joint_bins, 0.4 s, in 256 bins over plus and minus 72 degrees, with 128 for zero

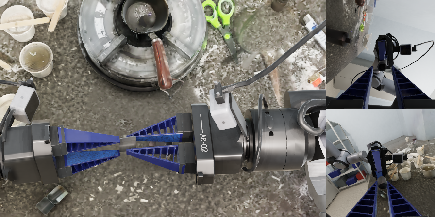R joints -10 -17 0 -95 -103 88 -154, 280 -3 168, -1 100 0, 93 1 -38, 21. L joints -1 30 -9 -102 116 68 76, 278 26 166, 17 -98 -5, 29 0 96, 39. Camera 146 3 870, 26 -7 -96, -1 -100 6

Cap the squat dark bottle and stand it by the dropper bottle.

129 115 127 102 143 124 157 0 130 130 130 119 113 126 152 119
